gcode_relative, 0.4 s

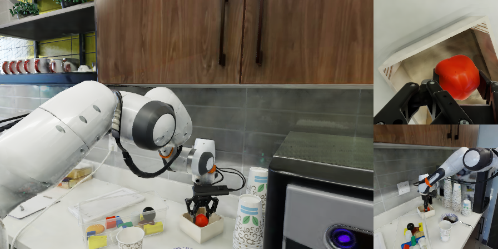R 720 6 52, -3 -1 -100, -71 71 1, 52. Camera -65 -410 559, 84 53 -12, 54 -84 3

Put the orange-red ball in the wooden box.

G91 G1 X0.2 Y0.1 Z-8.0 A0.0 B0.0 C0.0 S11.5
